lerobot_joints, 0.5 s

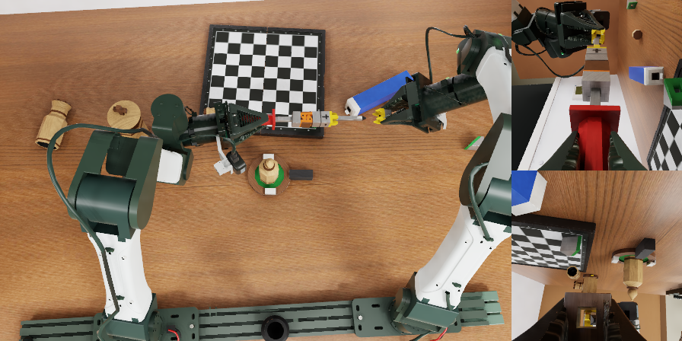R joints -17 122 95 -77 -44 66, 378 -242 123, 5 71 -70, -100 1 -7, 24. L joints -12 124 50 71 71 97, 378 6 131, 12 -99 -2, 7 2 -100, 20. Camera 8 26 895, 33 0 -94, -5 -100 -1
{"right_j1.pos": -17.1, "right_j2.pos": 121.9, "right_j3.pos": 95.3, "right_j4.pos": -77.0, "right_j5.pos": -44.1, "right_j6.pos": 66.5, "right_grip.pos": 25, "left_j1.pos": -12.3, "left_j2.pos": 124.4, "left_j3.pos": 49.5, "left_j4.pos": 71.3, "left_j5.pos": 71.3, "left_j6.pos": 96.9, "left_grip.pos": 21}

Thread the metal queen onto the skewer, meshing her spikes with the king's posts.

{"right_j1.pos": -15.5, "right_j2.pos": 119.8, "right_j3.pos": 92.4, "right_j4.pos": -74.8, "right_j5.pos": -44.2, "right_j6.pos": 68.5, "right_grip.pos": 0, "left_j1.pos": -12.3, "left_j2.pos": 124.4, "left_j3.pos": 49.5, "left_j4.pos": 71.3, "left_j5.pos": 71.3, "left_j6.pos": 96.9, "left_grip.pos": 0}
